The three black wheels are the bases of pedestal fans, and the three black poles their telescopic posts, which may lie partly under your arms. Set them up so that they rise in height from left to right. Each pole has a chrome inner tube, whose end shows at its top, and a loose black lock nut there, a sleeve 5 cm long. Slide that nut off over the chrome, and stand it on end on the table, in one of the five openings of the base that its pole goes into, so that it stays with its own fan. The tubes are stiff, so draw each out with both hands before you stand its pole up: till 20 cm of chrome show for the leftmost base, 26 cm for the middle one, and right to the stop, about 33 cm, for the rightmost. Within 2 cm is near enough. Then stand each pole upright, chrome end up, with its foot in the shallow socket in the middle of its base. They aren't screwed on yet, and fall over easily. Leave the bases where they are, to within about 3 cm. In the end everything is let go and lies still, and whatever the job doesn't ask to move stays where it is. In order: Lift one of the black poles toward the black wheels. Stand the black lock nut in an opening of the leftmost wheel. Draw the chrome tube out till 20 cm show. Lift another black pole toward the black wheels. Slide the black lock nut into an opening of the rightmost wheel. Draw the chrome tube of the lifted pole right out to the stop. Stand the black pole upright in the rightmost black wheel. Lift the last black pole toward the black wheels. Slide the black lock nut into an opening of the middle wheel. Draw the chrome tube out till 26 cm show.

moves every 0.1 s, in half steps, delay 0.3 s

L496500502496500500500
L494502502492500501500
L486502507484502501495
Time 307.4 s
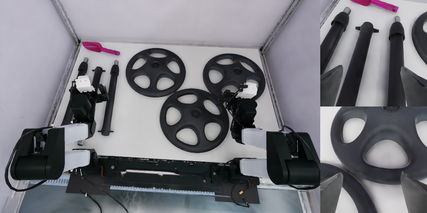C562 R585683365516523596598507482089 L420678373493512599600496507089

L479494514480504499495
L472486522472506500491
L470490524464510501494
L469504520452514501489
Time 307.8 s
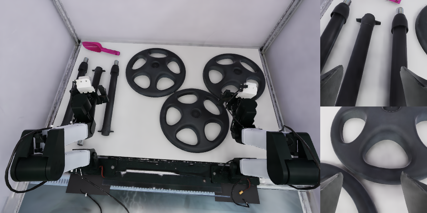C562 R585683365516523596598507482089 L418681372492520598600496509085

L469516514446516502493
L469526510440518500490
L470534506436518499494
L470534502436518499492
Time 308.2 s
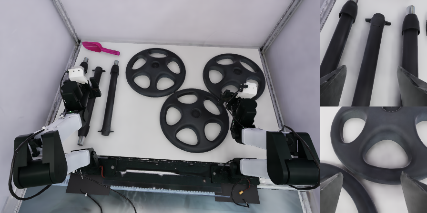C562 R585683365516523596598507482089 L410678376492535593600497509073

L470528500436518499495
L470524498438518499495
L470522498438516499500
L468520494438516497500
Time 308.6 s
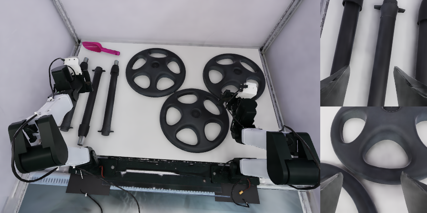C562 R585683365516523596598507482089 L403681380496561579600499506065

L467518492438516497500
L467516488440514496500
L473514484446514496500
L478510478454512497500
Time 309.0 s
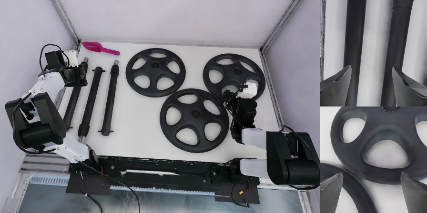C562 R585683365516523596598507482089 L397683384499581559600500501063

L482506475460510499500
L482502477466508500500
L483498483470506500500
L483498487474506500500
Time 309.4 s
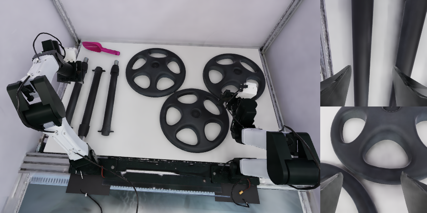C562 R585683365516523596598507482089 L392686385503591540600498497063

L483498487474504500500
L481498487474504500500
L485496487478504502500
L491494485484504501500
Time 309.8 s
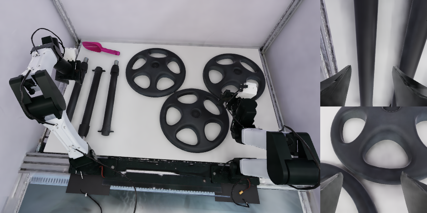C562 R585683365516523596598507482089 L390686385504595530600498495063

L497494482488504501500
L497490486492504501500
L495490492
L496490496
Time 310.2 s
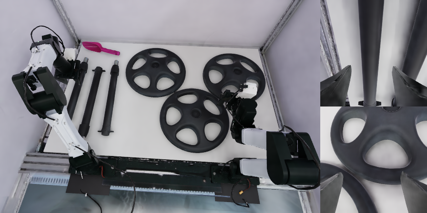C562 R585683365516523596598507482089 L389687384504597522600497495063

L496494496
L498498496
L500500496
hold
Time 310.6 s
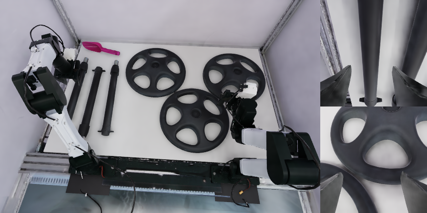C562 R585683365516523596598507482089 L388685384503598521600498493063

hold
hold
hold
L498514502
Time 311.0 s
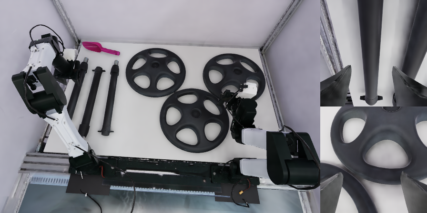C562 R585683365516523596598507482089 L388686383504598519600498493063

L498528502
L498548502
L498564500
L498570498
L496562502
L496542504
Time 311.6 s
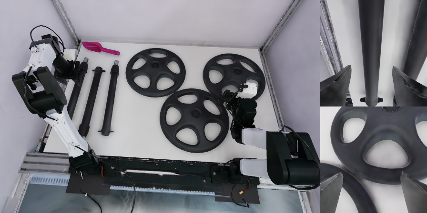C562 R585683365516523596598507482089 L388689383504598519600498493063

L496534506
L498532504
L500534500
L502538496
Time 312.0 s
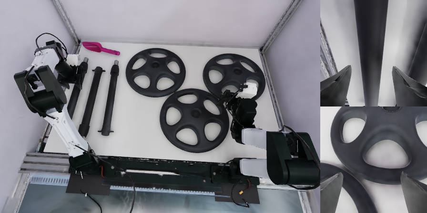C562 R585683365516523596598507482089 L388695383504598519600498493063

L502538496
L502536496
L500532498
L502526496
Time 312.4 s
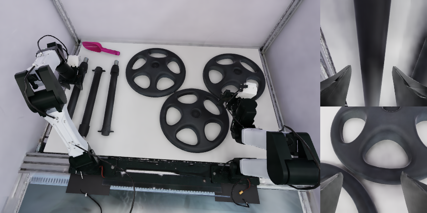C562 R585683365516523596598507482089 L388698384504598520600498493063

L502520496
L502516496
L502516494
L502516494
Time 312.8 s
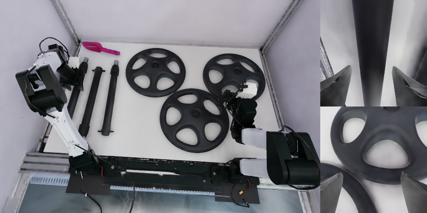C562 R585683365516523596598507482089 L387700384503598520600498493063

L502514494
L502508498
hold
hold
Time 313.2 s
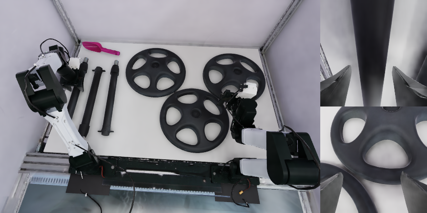C562 R585683365516523596598507482089 L387702383504598519600498493063

hold
hold
hold
L502500498500500498460
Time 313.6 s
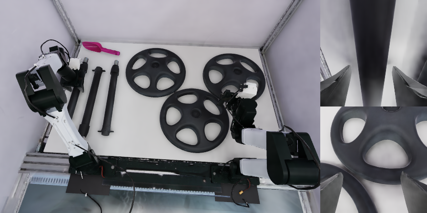C562 R585683365516523596598507482089 L387702383503598520600498493063

L502500498500500498460
L502498500500500498460
L500498500500500500464
L500498500500500500464
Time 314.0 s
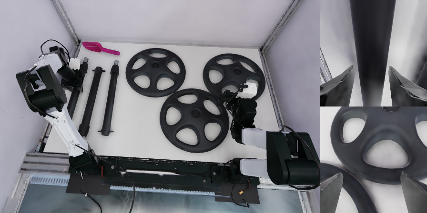C562 R585683365516523596598507482089 L388702383504598520600497493037

L500498500500500500464
R496498500500498502500 L500488500
R492494501500498504500 L500478500
R482488501499494510500 L504458498500502502490
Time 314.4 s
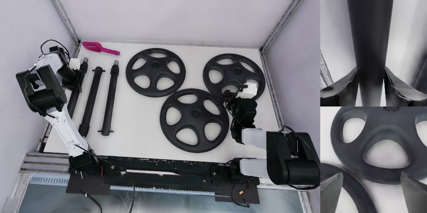C562 R585683365516523596598507482089 L388702383504598520600497493037

R472480502501492514500 L510440497502506504490
R458466505502488522500 L520416497505514510490
R447454510504484526500 L526394494507520516490
R433446515502478532494 L542380495512532525490
R427442515503476536494 L554372498518540531490
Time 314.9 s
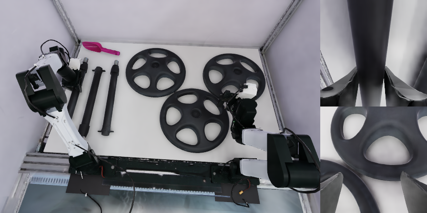C562 R583684363514526596598510483089 L388702383504598519600497492037

R419444512501474540493 L558380498523546534490
R416446508499472542500 L556396494523546536490
R414444508499472544495 L550408494525546536490
R414438508499472544500 L544412501529544538490
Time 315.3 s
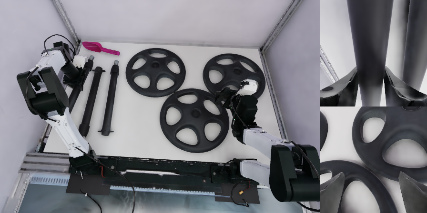C562 R575677365502526597597524492083 L396691381500598521597506475037

R412434508499472544495 L543408509535544538490
R412432506501472544500 L543402515539544537490
R414430506501472544500 L545398519543544535490
R414428504501472544500 L545398519547544535490
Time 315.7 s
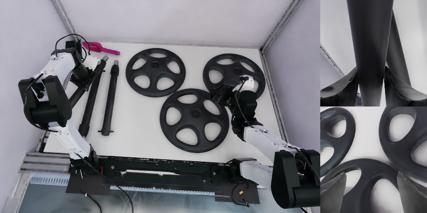C562 R564672366485527595591542502078 L406685377494597525587518454037

R414428506501472544500 L545400519548544533490
R412430506501472544500 L546400521550544532490
R414434506499472544500 L548398525552542530490
R414428506501472544500 L548396527554542528490
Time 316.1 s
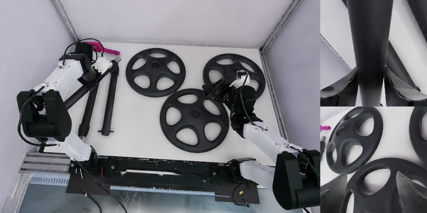C562 R553664366470522593580558512076 L415677375491592538571533437037

R416416508505472546500 L550392528558542524490
R415408510509472545500 L552390528560542522490
R416408508509472547500 L554386528562540520490
R416406508511474547500 L556384530563540515490
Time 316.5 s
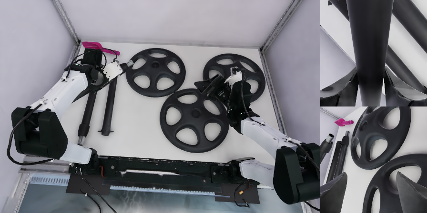C562 R542660366456521587566573517076 L424671373493586551550547427037

R416404506511474547500 L558382530565540513490
R418402506511474547500 L560380530567540509490
R420400506511474545500 L564376527569540505490
R426402503511474545500 L568372527570542501490
